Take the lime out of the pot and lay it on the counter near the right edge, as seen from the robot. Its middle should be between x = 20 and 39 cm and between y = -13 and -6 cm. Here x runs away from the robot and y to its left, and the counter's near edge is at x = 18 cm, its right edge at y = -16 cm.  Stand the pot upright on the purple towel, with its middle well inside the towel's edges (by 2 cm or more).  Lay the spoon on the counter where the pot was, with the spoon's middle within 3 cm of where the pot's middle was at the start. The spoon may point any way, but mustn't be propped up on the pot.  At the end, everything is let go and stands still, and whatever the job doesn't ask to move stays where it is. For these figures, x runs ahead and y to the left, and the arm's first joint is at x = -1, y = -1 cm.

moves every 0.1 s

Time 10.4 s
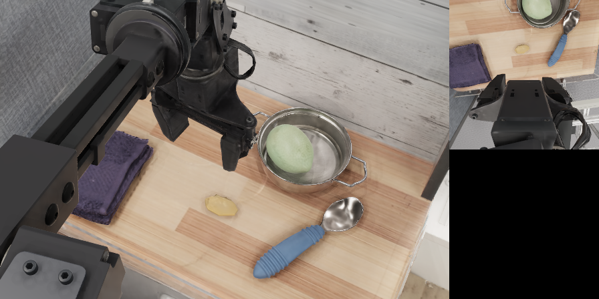C556 R495618329505600496416507554056

R510504507500490500500
R519505514501481502500
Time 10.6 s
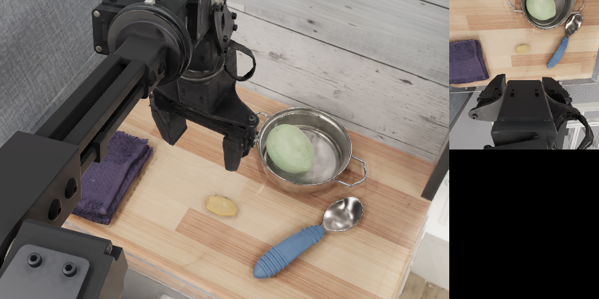C556 R496620330505600495410507543056

R525509519500473502500
R531508521501468502500
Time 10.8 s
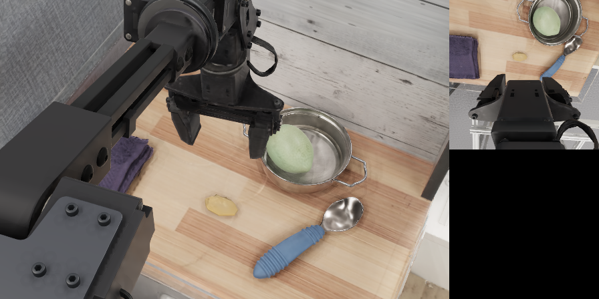C556 R501622334505600495402506519056

R529507520502467502500
R528507519502467502500
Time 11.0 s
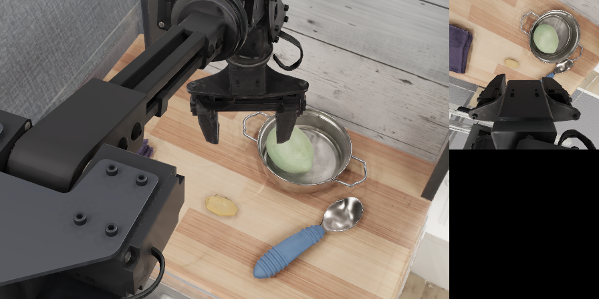C556 R506624337505600495400504492056

R528506519502466502500
R527507519501466503500
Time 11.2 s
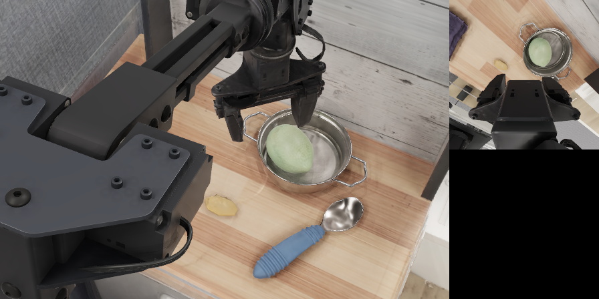C556 R511626341505600497407503464056

R526513518501467503500
R525518517501468503500
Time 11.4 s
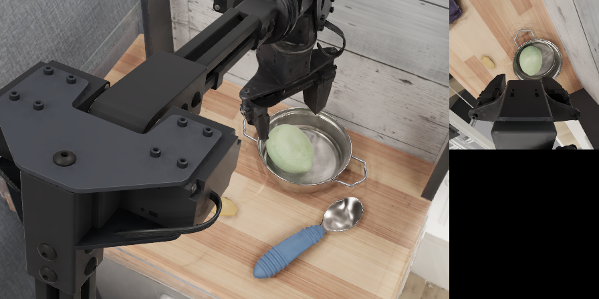C556 R515629345504600497419501441056

R515524510501477503500
R507527505501487502500
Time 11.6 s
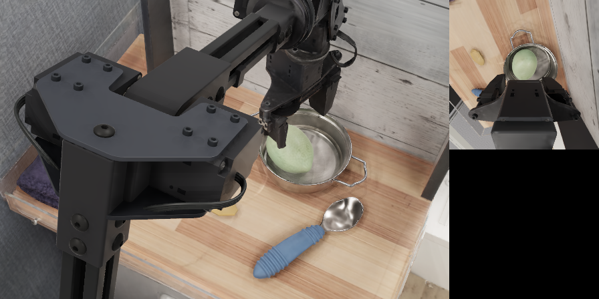C556 R517634347503600497430500429056

R503515502502495501500
R501504500
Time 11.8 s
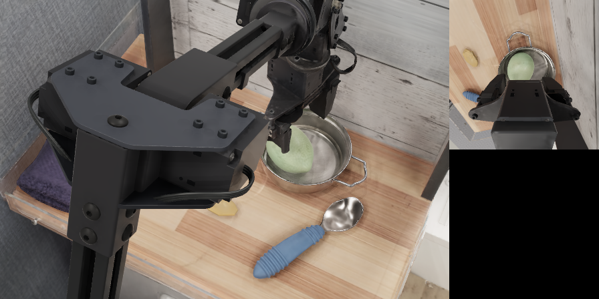C556 R518637348503600498432501426056

R500498500
R501496501
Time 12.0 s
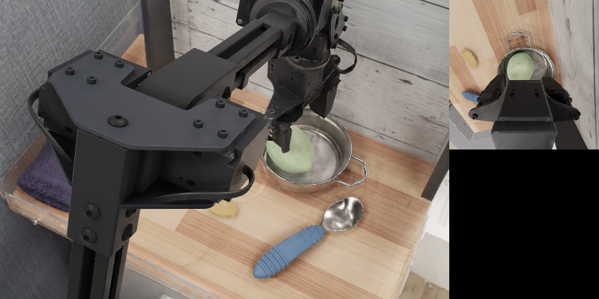C556 R518637348503600499432501426056

R501496501
R501496501
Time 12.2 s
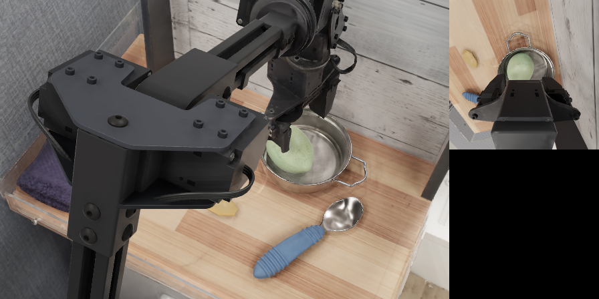C556 R518637348503600499432501427056

R501497501
R501498501
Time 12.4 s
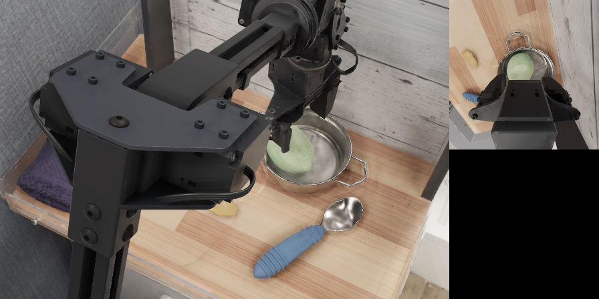C556 R518637348502600499432501427056

hold
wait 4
R500512498500501501500
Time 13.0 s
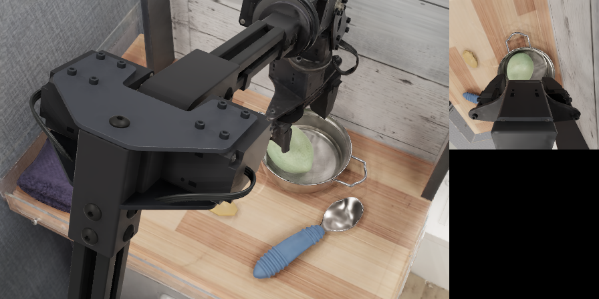C556 R518637349502600500431502427056

R500524497500502501500
R500524496
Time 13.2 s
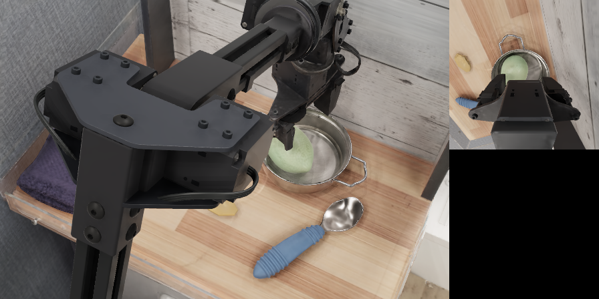C556 R519639350503600504431505428056

R498525494497501502500
R499521497497500501500
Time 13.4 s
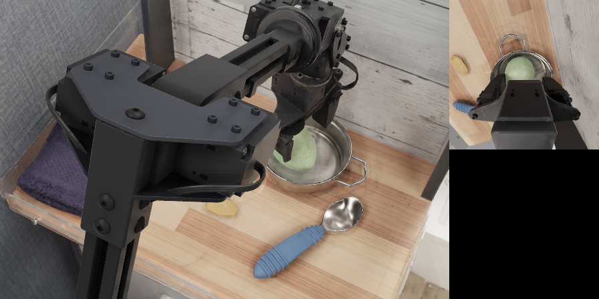C556 R519643349503600503430504428056

R500519498
R500513498
